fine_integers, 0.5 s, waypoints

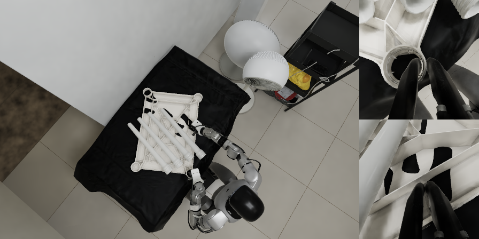R 453 -137 30, 73 25 -63, 22 -97 -13, 0. L 224 44 33, 53 -33 -78, -47 -88 5, 5. Camera 279 118 1455, 18 -16 -97, -68 -73 0
45302,-13725,3049,-26539,-2138,-12244,0,22440,4364,3267,27095,-6482,9212,539

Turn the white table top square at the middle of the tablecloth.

42885,-15471,1078,-27874,-1022,-11564,0,26963,11508,4326,27522,-6392,9636,0
